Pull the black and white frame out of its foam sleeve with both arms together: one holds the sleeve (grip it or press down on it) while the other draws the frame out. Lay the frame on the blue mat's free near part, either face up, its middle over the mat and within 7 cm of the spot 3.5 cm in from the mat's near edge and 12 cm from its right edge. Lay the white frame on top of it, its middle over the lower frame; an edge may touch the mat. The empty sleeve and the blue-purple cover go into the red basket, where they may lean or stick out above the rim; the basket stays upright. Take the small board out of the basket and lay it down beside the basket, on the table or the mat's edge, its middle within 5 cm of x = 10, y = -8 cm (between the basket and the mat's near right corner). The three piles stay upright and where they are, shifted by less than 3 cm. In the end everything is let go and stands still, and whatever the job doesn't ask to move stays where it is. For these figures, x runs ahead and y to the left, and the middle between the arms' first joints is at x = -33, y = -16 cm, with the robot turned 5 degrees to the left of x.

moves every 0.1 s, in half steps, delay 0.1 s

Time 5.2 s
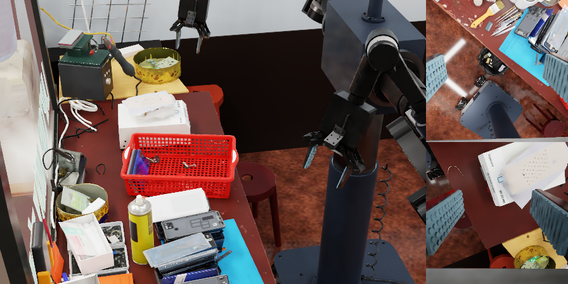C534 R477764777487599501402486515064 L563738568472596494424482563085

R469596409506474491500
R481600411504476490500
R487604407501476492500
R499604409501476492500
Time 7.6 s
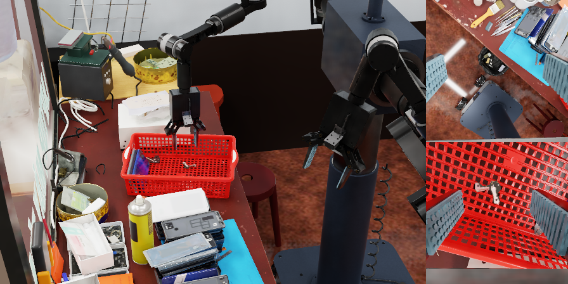C534 R479828731500600499404499474064 L562738568472596494424482563085

R517582509
R513566508500504500500
R507546505
R504532503
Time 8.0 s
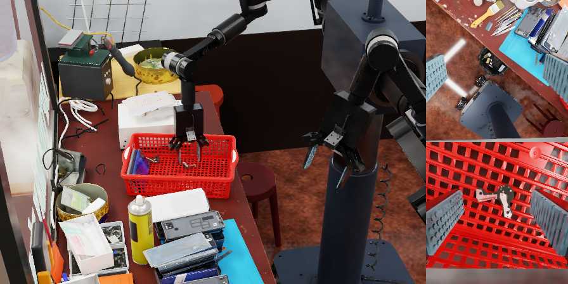C534 R482843732500600499403500476064 L562738568472596494424482563085

R502514498
hold
hold
hold
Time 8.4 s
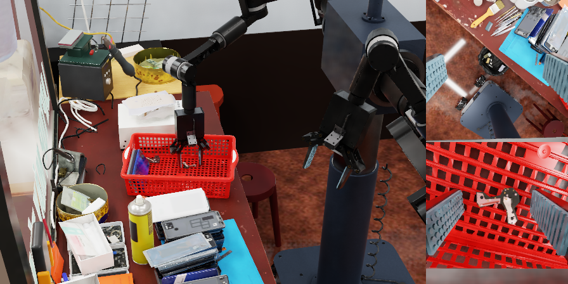C534 R482844732500600499403500476064 L562738568472596494424482563085

hold
R498504500500500500495
R498510500500500500495
R500508500500500500495
R500502500500500500492
R500500500500500500492
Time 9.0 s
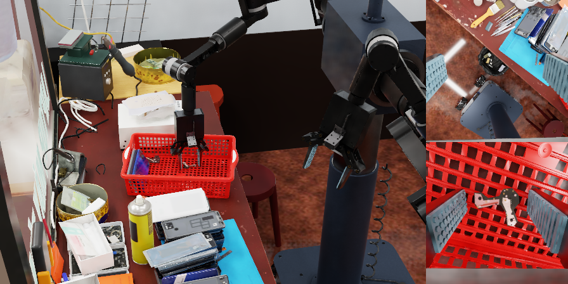C534 R481846732500600499403500476057 L563738568472596494424482563085

R500500500500498500492
R500500500500498500492
R498500500500500500495
R498500500500500500492
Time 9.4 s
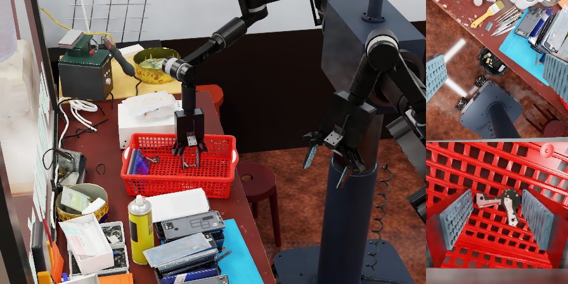C534 R482845732500600499403500476044 L563738568472596494424482563085

R498498500500500500492
R500494500500500500495
R500498500500500500492
R500500500500500500495
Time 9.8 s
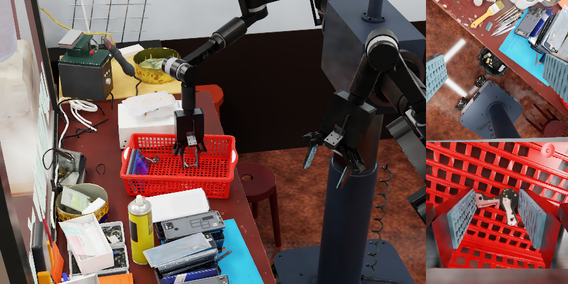C534 R482845732500600499403500476042 L563738568472596494424482563085

R500500500500500500495
R500488498500500500495
R501478496500500500506
R503452492
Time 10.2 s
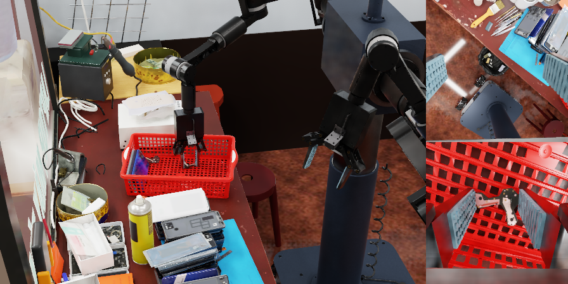C534 R481843732500600499403500476042 L563738568472596494424482563085

R506430489
R504404487
R507388483
R520402457496504501500
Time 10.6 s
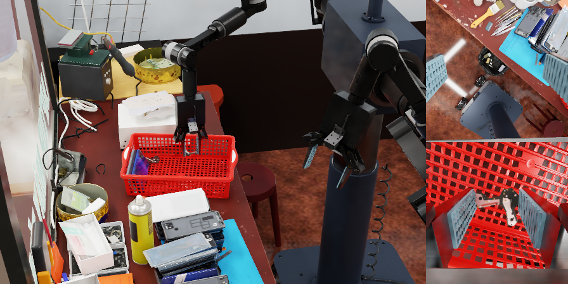C534 R483824729500600500403500476042 L563738568472596494424482563085

R530422432492510501500
R546458410488512500500
R554486398484514499500
R556498396484514497500
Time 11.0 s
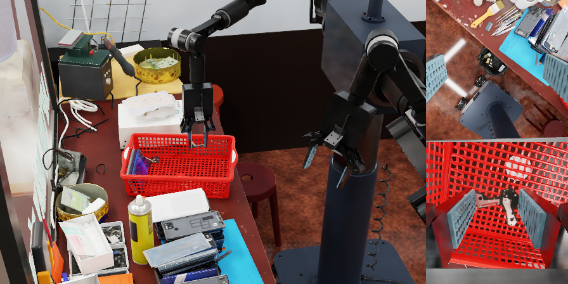C534 R492814712500600491401498486042 L563738568472596494424482563085

R557500394484514499500
R559500392484514499500
R559500394484514499500
R554504396484514499500
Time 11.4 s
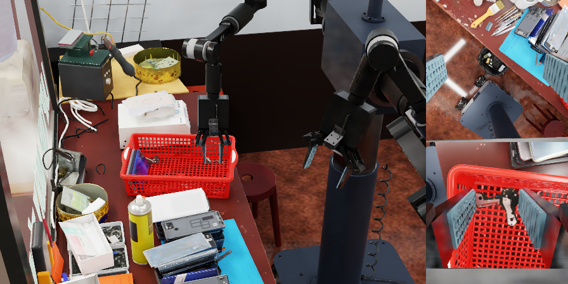C534 R504814689499598479400498499042 L563738568472596494424482563085

R555510394486514498500
R541554428496510497500
R525594460506504499500
R515604484513502498500
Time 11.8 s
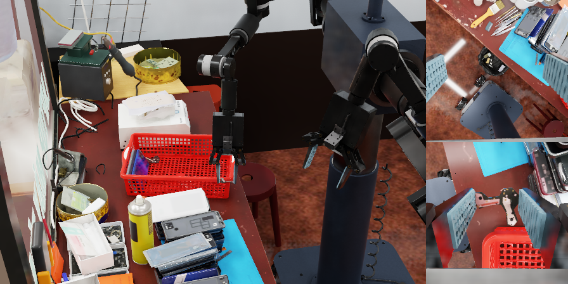C534 R511824674498597476400499506042 L563738568472596494424482563085

R507598497513500498500
R504578499508500499500
R507558497
R505540497
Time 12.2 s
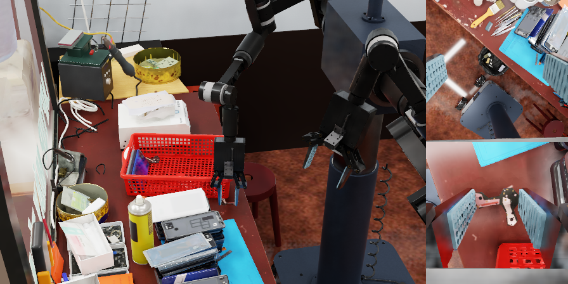C534 R512841673498598482400500507042 L563738568472596494424482563085

R502530500
R502514500
R502504500
hold
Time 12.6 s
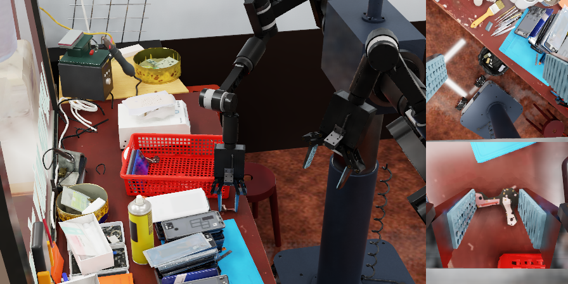C534 R513845673499598482400500507042 L563738568472596494424482563085

hold
R500498500502500500514 L497504508504498499500
R500496500502500500512 L493508517507496497500
R500490498498500500509 L486514534515492494500
R500482500 L479520551523490494500
